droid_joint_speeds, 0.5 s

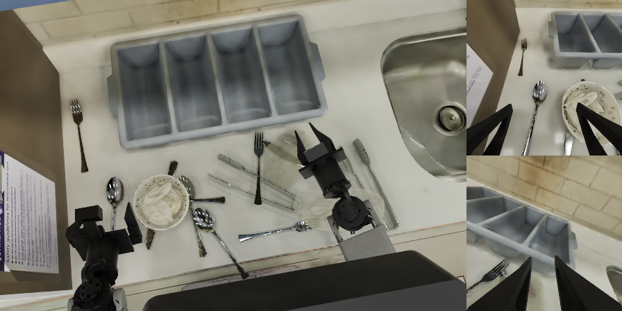R joints 29 -14 6 120 10 -7 3, 462 -176 136, 96 22 -16, 26 -91 31, 33. L joints -43 5 7 -137 9 38 0, 349 273 137, 83 1 -55, 2 -100 1, 89. Camera 177 33 991, 29 -5 -96, -16 -99 0

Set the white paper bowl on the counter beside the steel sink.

[-0.29, -0.37, 0.28, -0.23, 0.32, 0.62, 0.29, 0.62, -0.39, 0.02, 0.18, -0.20, 0.08, 0.22, 0.09, 0.01]
